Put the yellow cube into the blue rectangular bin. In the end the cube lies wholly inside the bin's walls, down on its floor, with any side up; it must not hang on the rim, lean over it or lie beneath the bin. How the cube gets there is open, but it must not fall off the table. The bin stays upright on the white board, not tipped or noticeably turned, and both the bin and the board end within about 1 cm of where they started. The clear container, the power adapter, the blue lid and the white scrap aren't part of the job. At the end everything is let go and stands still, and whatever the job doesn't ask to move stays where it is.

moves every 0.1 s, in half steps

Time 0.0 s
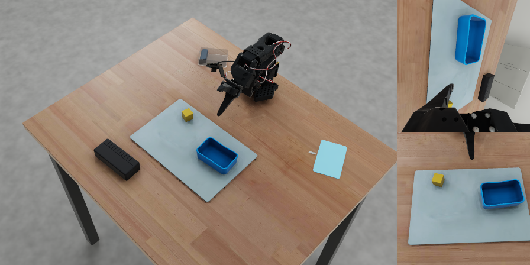C552 R508736450453567442532574559114

R496502504514494503490
R493508509530486504490
R487508511536484503483
R487508513538484501488
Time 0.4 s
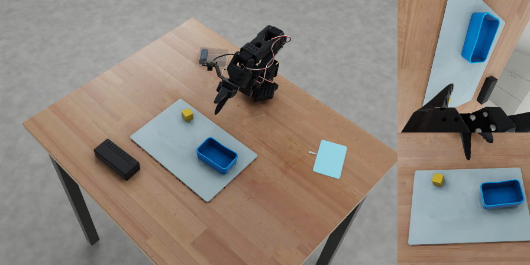C552 R506737451456575451523562575099

R485508515536484499483
R483510515536482499488
R481512515536480497483
R481510517534480496488
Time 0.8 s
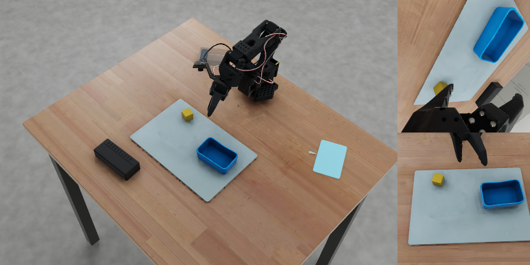C552 R502737453459584464510543590079

R479510520534480494483
R477510520533478492488
R479512520531478490483
R479512520529476488488
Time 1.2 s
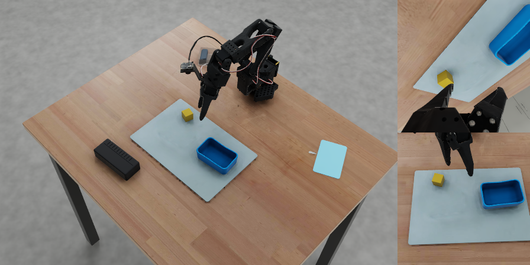C552 R496738456466591477496523597059

R480512522529474484483
R480512522527474482488
R479514520523474482493
R483512517519474483500
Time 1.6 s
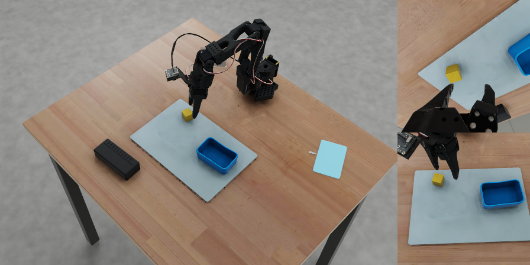C552 R491740459478597488478507597046

R493510513513484485500
R495508510511486485500
R495510510513480483500
R493510511511482485500
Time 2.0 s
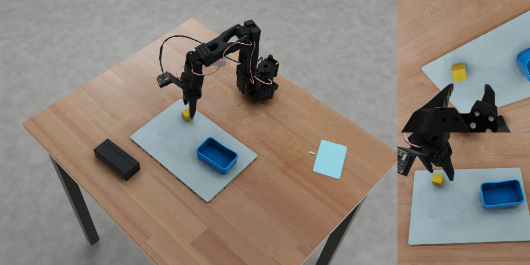C552 R489742461487599494466501594046

R497512510509482485500
R499514510509484485500
R499514508509484483500
R503512508507488487500
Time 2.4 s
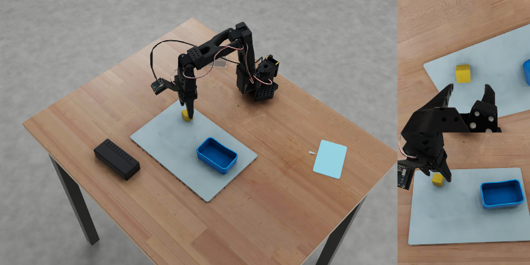C552 R487744462495600498456500590046

R504506506504496494500
R504502506
R504502506
R506504506
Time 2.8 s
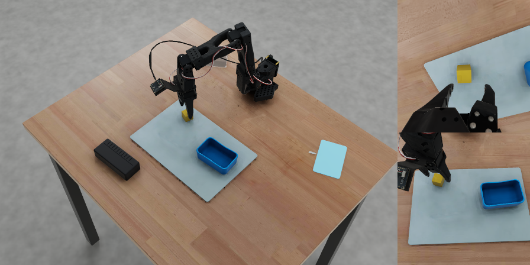C552 R487744462495600498456500590046

R506504504
R504502502
R504502502
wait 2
R502512502
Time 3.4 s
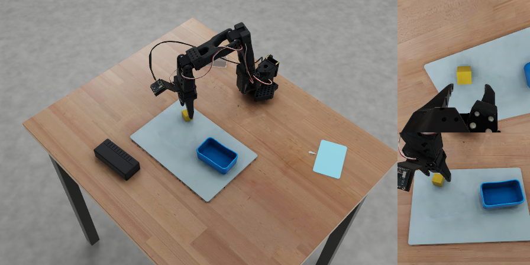C552 R488745462497600499455500589046

R502524504
R504526504
R502522502
R502518502
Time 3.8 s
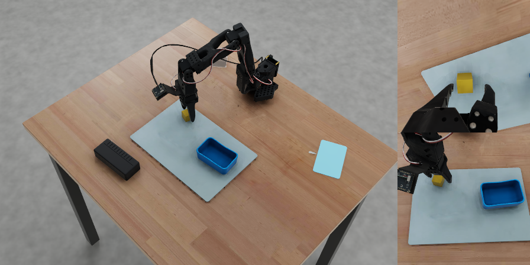C552 R489749463498600499455500589046

R502516502
R502516502
R504510496500500500460
R505504492500500500460
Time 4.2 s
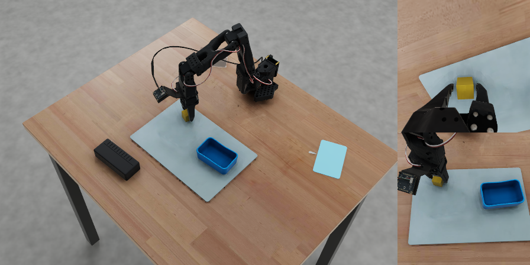C552 R489751463498600499455500589028

R503502492500500500467
R502502496500500502478
R500500496500500502478
R502502496500500500478
R502502496
R500500496
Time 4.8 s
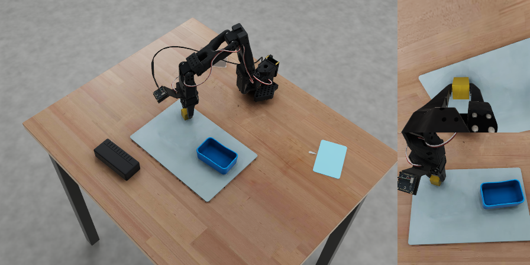C552 R489751463498600499455500589023

hold
hold
hold
R502482496500498500490
R504464494500494500490
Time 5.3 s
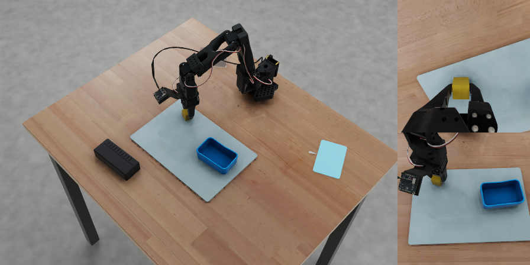C552 R490750463500600500454500589023

R512446475498486502490
R515436457496480506490
R524454446498480504490
R528468440498482504490
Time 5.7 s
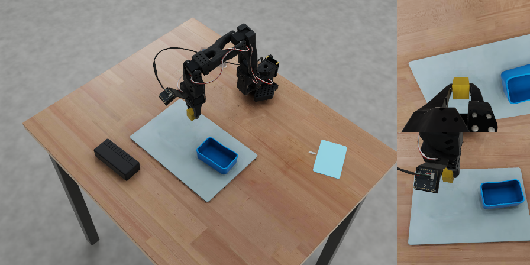C552 R495741454499600499443500582023

R525480452498486502490
R525488452498486502490
R532494446500484500490
R527496454500486500490
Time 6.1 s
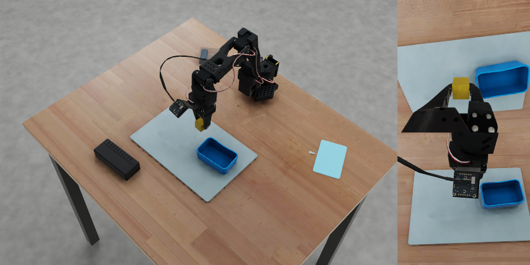C552 R500739443497600497435500576023

R527500452500486500490
R530502444502484500490
R527502452500486500490
R521514462500488500490
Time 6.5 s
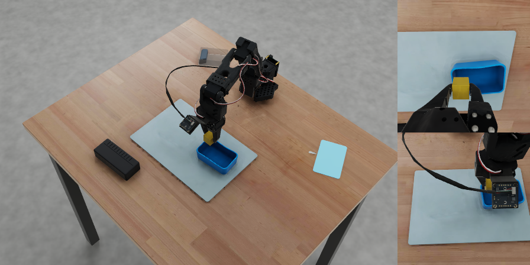C552 R506740433498600498428500569023

R518524469500488500490
R516526473500490500490
R510520477498494500490
R503518486
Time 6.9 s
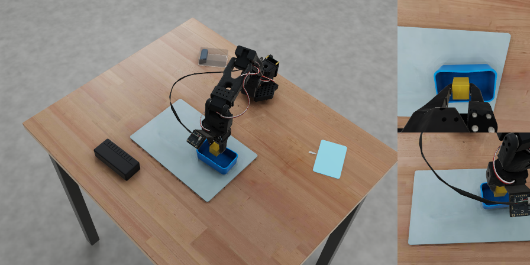C552 R509746428499600500424500564023

R500516494
R500514498
R500514500
R500514500
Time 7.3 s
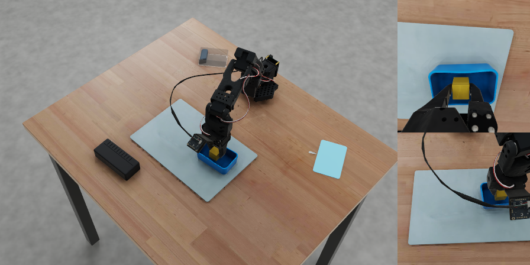C552 R509748427498600498423500564023

R500514500
R500514500
R500510500
hold
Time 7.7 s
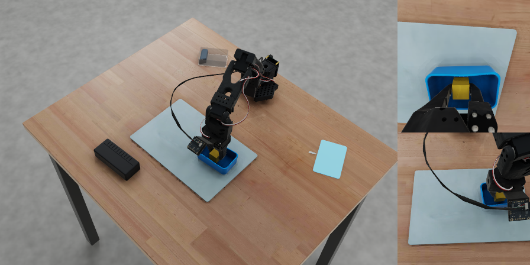C552 R509750427498600498423500564023

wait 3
R498500502502500500514
R496500502502502500510
R496498502500502500508
R496488502
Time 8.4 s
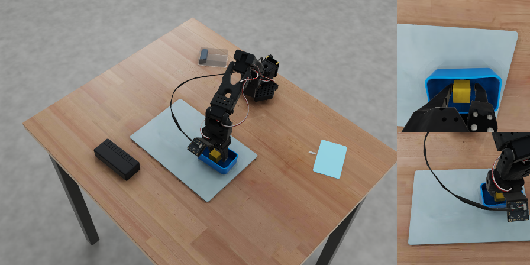C552 R509752428499600500424500564031

R496470500492500505500
R496454498484500507500
R500434502481498509500
R505424508481498509500
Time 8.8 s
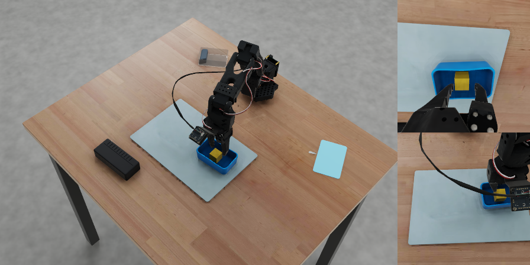C552 R509742428494599489423502564031

R509432515481498509513
R514446523483498509513
R509470517490498505509
R502486506
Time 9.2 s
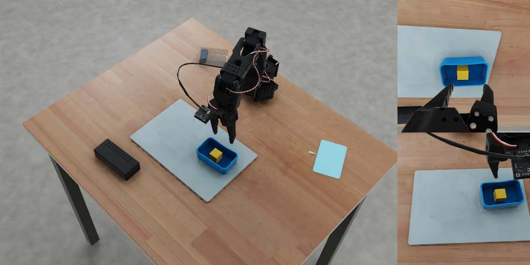C552 R511735431490598481423504564044

R500494502
R500494502
R500494502
R500494502
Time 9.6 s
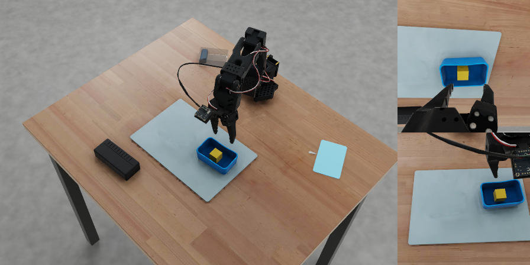C552 R511734431490598481423505564044

R500496500
hold
hold
hold
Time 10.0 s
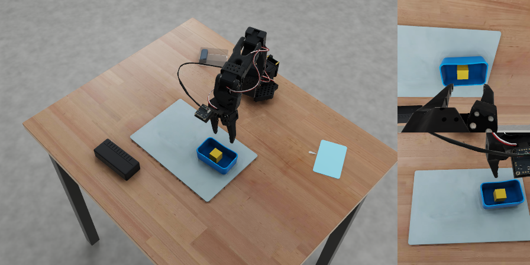C552 R511734431490598481423505564044

hold
hold
hold
hold
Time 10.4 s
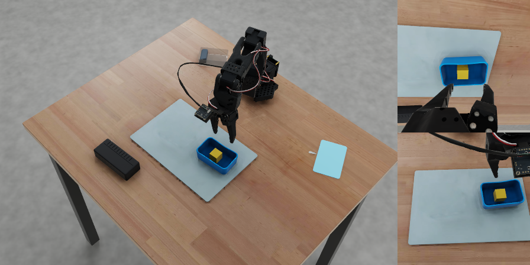C552 R511734431490598481423505564044

hold
hold
hold
hold
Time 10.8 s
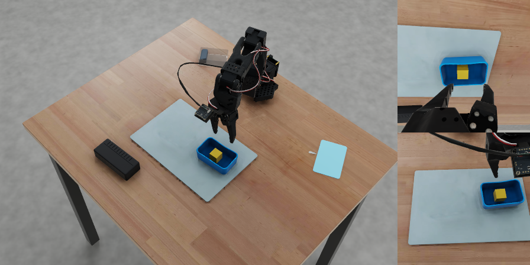C552 R511734431490598481423505564044

done
